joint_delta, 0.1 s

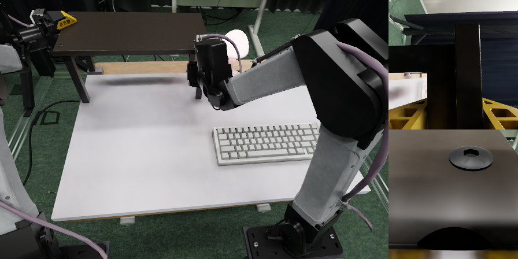R joints 26 105 52 27 23 10, 468 -95 124, 91 2 -41, 2 -100 0, 20. L joints 17 140 99 42 77 -91, 582 263 184, 51 -86 0, 0 0 100, 35. Camera -86 13 558, 60 -12 -79, -11 -99 6

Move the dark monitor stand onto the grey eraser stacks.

R498508503500506500480 L498525510493493506465
